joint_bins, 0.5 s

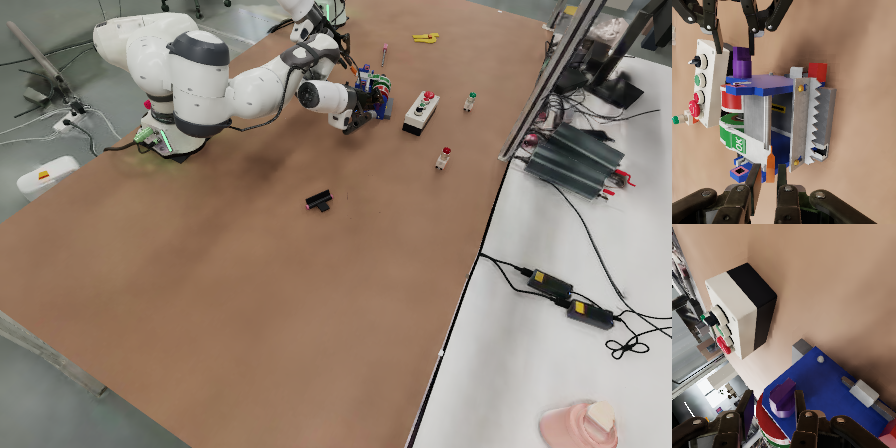R joints -39 79 71 -134 16 202 22, 508 -105 97, 29 83 -47, -63 -21 -75, 38. L joints -87 36 17 -94 34 114 -22, 351 -38 162, 56 32 -76, -72 -27 -64, 17. Camera 859 -1163 863, -24 55 -80, 88 47 6

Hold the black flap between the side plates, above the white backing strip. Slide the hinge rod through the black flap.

107 80 125 123 139 81 136 110 128 104 133 94 132 150 91 48
